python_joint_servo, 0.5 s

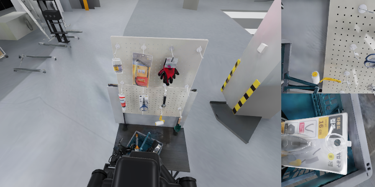R joints -6 -9 38 -89 -72 13 -79, 401 -88 59, 37 -24 -90, -58 -81 -2, 70. L joints 17 8 -6 -91 13 -18 -23, 450 145 202, 89 -45 3, -45 -89 12, 107. Camera -113 -1 1406, 70 4 -71, 6 -100 0
right.servo_j([-0.104, -0.154, 0.666, -1.551, -1.255, 0.235, -1.387])
right.gripper.move(0.070)
left.servo_j([0.303, 0.133, -0.100, -1.593, 0.222, -0.306, -0.399])
left.gripper.move(0.107)

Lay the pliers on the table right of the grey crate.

right.servo_j([-0.096, -0.159, 0.664, -1.589, -1.260, 0.235, -1.400])
right.gripper.move(0.029)
